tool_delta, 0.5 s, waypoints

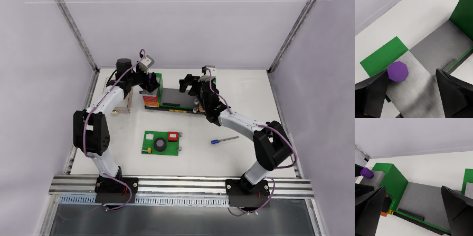R 56 712 611, -30 9 95, 90 37 25, 89. L -124 754 654, 68 40 61, 68 -4 -73, 74. Camera 956, 0 87 50, 100 1 0

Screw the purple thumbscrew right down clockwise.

R500500500500500500501 L517482497557506479501
